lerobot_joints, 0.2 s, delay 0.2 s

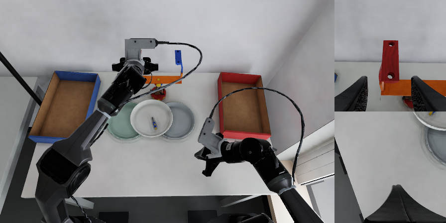R joints 16 70 -49 32 59 -60, 208 -127 166, 13 51 -85, 91 -40 -10, 0. L joints -34 109 -114 34 52 -46, 502 90 279, 79 5 -61, 5 -100 -1, 49. Camera -3 1 850, 48 -3 -87, 1 -100 3
{"right_j1.pos": 16.3, "right_j2.pos": 70.0, "right_j3.pos": -48.6, "right_j4.pos": 32.1, "right_j5.pos": 58.9, "right_j6.pos": -60.3, "right_grip.pos": 0, "left_j1.pos": -34.0, "left_j2.pos": 108.8, "left_j3.pos": -113.8, "left_j4.pos": 34.3, "left_j5.pos": 52.0, "left_j6.pos": -45.6, "left_grip.pos": 52}

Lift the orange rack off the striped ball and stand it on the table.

{"right_j1.pos": 16.3, "right_j2.pos": 70.0, "right_j3.pos": -48.6, "right_j4.pos": 32.1, "right_j5.pos": 58.9, "right_j6.pos": -60.3, "right_grip.pos": 0, "left_j1.pos": -32.3, "left_j2.pos": 112.1, "left_j3.pos": -116.3, "left_j4.pos": 32.5, "left_j5.pos": 48.9, "left_j6.pos": -43.4, "left_grip.pos": 53}
